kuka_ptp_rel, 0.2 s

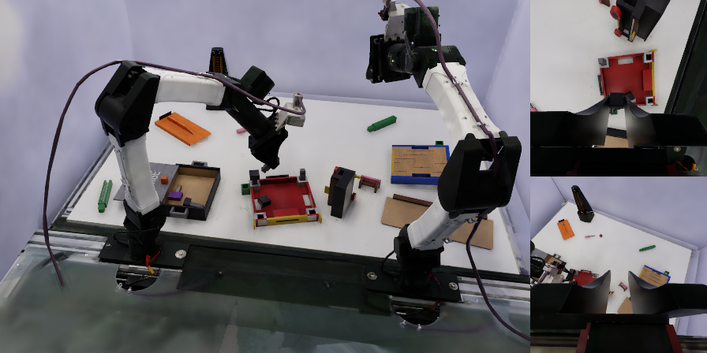R joints 15 66 79 -36 -9 -4, 329 -191 346, 84 39 -37, 43 -90 1, 34. L joints -39 89 65 -34 25 34, 252 33 123, 12 -64 -76, -99 -17 -1, 25. Camera -714 -79 863, 77 11 -63, 14 -99 0

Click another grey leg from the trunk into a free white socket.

R: GRIP(34.7)
L: PTP_REL {A1 -4.57, A2 -2.09, A3 -5.62, A4 9.69, A5 -1.64, A6 -6.32}
L: GRIP(10.0)
